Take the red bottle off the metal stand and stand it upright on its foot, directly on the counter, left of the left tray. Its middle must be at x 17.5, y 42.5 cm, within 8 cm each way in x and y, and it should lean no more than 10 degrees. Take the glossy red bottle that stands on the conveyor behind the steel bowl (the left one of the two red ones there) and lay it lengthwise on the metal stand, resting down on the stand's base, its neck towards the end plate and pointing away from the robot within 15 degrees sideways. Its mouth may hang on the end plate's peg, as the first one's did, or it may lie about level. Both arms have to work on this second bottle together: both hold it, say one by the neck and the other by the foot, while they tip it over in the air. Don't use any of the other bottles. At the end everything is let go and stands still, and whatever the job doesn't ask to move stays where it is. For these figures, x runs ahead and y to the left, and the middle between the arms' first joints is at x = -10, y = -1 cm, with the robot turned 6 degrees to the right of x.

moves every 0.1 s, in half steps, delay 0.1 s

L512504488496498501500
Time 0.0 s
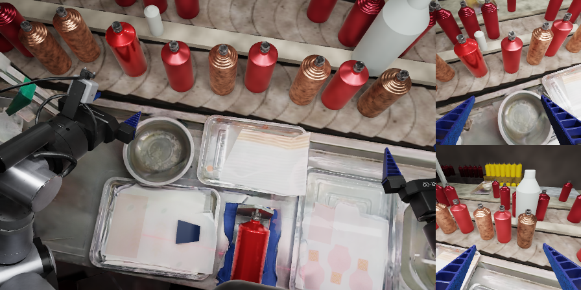C573 R605671298492525596600500508104e601683175 L448676325535559572590501455103e404676235

L522510474492498503500
L547516450485498506500
L563522434479496507500e482462531
L576522424477496509500e483448547
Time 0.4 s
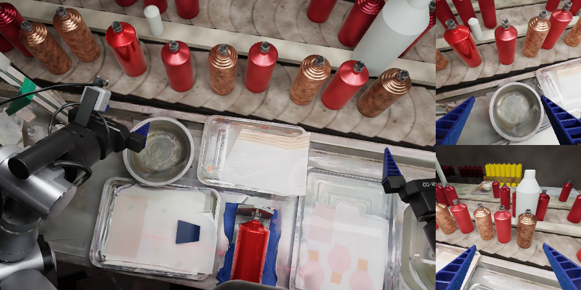C573 R605671298492525596600500508104e601683175 L455680318531567567591498459103e404675238

L577530418475496512500
L581528417475498512500
L581526417475498510500e523426590
L579526417475498510500e524398591
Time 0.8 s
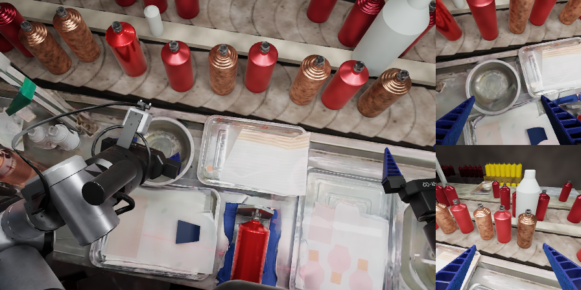C573 R605671298492525596600500508104e601683175 L471686300524581554594496465103e407665252

L573528418475496512500
L575528420475496512500
L577528420475498512500e596438577
L573528422475496512500e604454561
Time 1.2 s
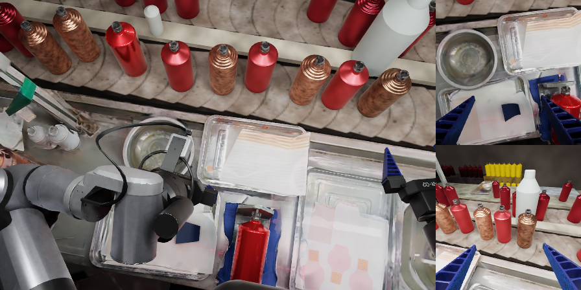C573 R605671298492525596600500508104e601683175 L487693282516592537596495471103e419650270

L573528422475494510500
L575528422473494510500
L575530420473494510500e608494518
L575530420475494510500e600494509
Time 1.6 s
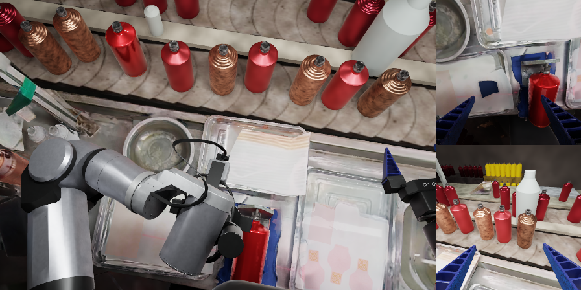C573 R605671298492525596600500508104e601683175 L503699264508598518597497476103e442646279

L573530420473494510500
L572528425475492508500
L566526429477492507500e577496490
L549520448483494507500e554478494
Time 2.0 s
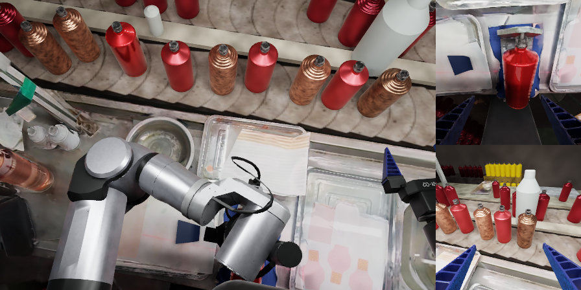C573 R605671298492525596600500508104e601683175 L519705247501600498598498482103e462648278

L532512473491496505500
L514506486494498503500
L504502497
Le498490502
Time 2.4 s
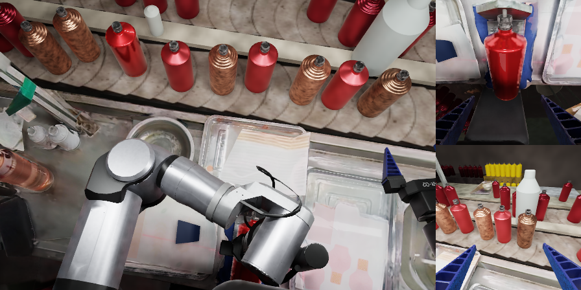C573 R605671298492525596600500508104e601683175 L525707241499600491599500484103e469646277

Le498490502
hold
hold
hold
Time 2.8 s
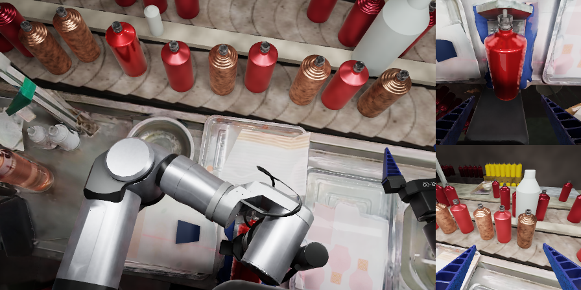C573 R605671298492525596600500508104e601683175 L525707241498600491599500484103e469645278

L500520498
L497540496500502500500
L491572491e490516499
L488596490498504500500e489526496
L487592494
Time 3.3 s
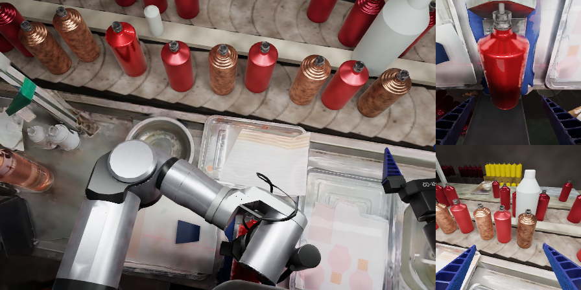C573 R605671298492525596600500508104e601683175 L525716240499600491599499483103e468647277

L491580491
L497560490
L495548493
L499534496
